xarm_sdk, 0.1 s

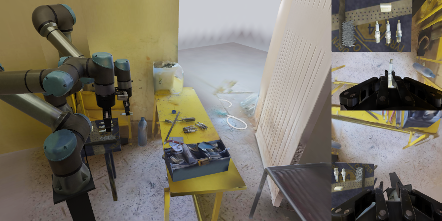R 195 -263 192, -6 1 -100, -22 -98 1, 36. L 365 10 72, 0 1 -100, 25 97 1, 11. Camera 66 -1050 728, 40 76 -51, 88 -47 0
right.set_servo_cartesian([195.2, -262.5, 192.4, 179.7, 3.7, -12.8])
right.set_gripper_position(349)
left.set_servo_cartesian([365.2, 9.6, 71.7, 179.6, -0.3, 165.4])
left.set_gripper_position(109)

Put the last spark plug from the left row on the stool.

right.set_servo_cartesian([195.2, -262.5, 192.3, 179.6, 3.7, -12.8])
right.set_gripper_position(350)
left.set_servo_cartesian([291.9, -18.4, 70.6, 179.7, 0.0, 167.3])
left.set_gripper_position(0)
